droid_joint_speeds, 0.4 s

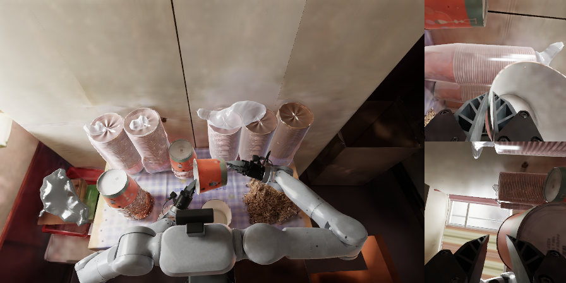R joints 7 3 -34 -116 140 38 42, 339 -139 400, 30 95 11, 12 8 -99, 22. L joints 105 -40 -41 -125 -119 -24 -23, 323 16 250, 83 -55 9, -4 10 99, 6. Camera -92 -45 1283, 53 -2 -85, -6 -100 -1

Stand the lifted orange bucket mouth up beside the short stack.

[0.17, -0.69, 0.17, -0.12, 0.19, -0.52, -1.03, 0.68, -0.41, 0.28, 0.10, -0.06, 0.58, 0.11, 1.02, 0.99]
